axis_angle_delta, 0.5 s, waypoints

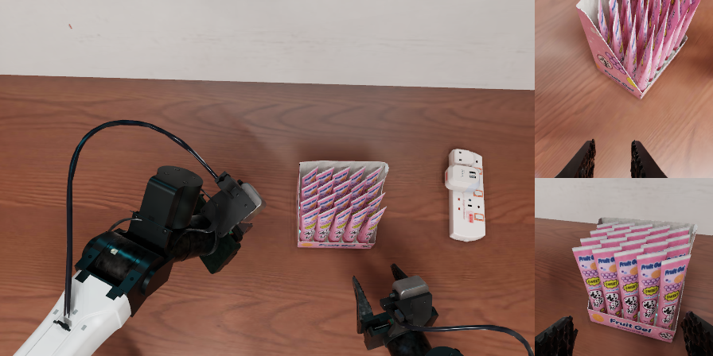R 244 -165 188, 92 32 -22, 33 -95 1, 65. L 320 50 214, 44 -56 -71, -78 -62 0, 19. Camera 75 -4 878, 44 2 -90, 4 -100 0

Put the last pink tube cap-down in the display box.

right position: 0.0 0.0 0.0; gripper: 6.5
left position: -0.3 0.7 1.2; rotation: -0.78 -0.60 0.18 1.9; gripper: 2.0
